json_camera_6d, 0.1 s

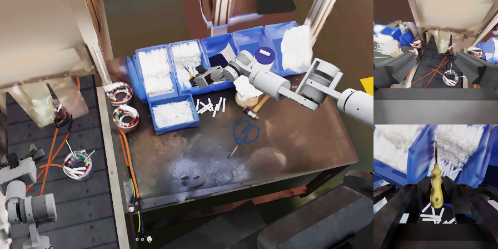R 38 -201 1597, -33 -7 94, 80 -55 24, 19. L -537 90 1180, -35 -36 86, 90 -39 20, 74. Base. Camera 1506, 0 -40 -92
{"right": {"position": [0.038, -0.201, 1.597], "rotation": [-0.504, -0.830, -0.239, 0.798, -0.554, 0.238], "gripper": 0.019}, "left": {"position": [-0.537, 0.090, 1.180], "rotation": [-0.266, -0.845, -0.463, 0.898, -0.392, 0.201], "gripper": 0.074}, "base": [0.000, 0.000, 0.000]}

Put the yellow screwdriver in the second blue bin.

{"right": {"position": [0.036, -0.204, 1.604], "rotation": [-0.520, -0.818, -0.244, 0.785, -0.571, 0.239], "gripper": 0.000}, "left": {"position": [-0.538, 0.090, 1.180], "rotation": [-0.267, -0.845, -0.463, 0.897, -0.394, 0.202], "gripper": 0.074}, "base": [0.000, 0.000, 0.000]}
